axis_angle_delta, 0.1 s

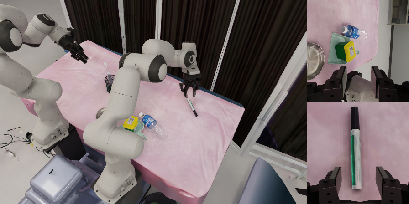R 635 -286 72, -29 -31 -90, -77 64 3, 42. L 314 249 322, 4 -86 -50, 3 -50 86, 30. Camera -312 -667 1160, 53 37 -76, 58 -82 0

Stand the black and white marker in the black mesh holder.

right position: 0.5 0.2 0.3; rotation: -0.58 -0.75 -0.32 1.5
left gripper: 3.0
